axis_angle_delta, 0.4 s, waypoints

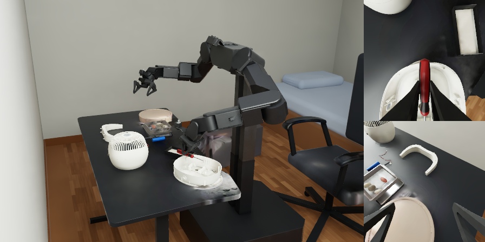R 374 -427 174, 61 50 -61, 63 -77 1, 99. L 365 316 96, 23 -38 -90, -86 -52 0, 17. Camera 908 1746 802, -32 -88 -34, -94 35 0

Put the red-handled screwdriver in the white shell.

right gripper: 9.9
left position: 1.5 6.4 -1.6; rotation: 0.27 0.27 0.92 3.3; gripper: 0.2
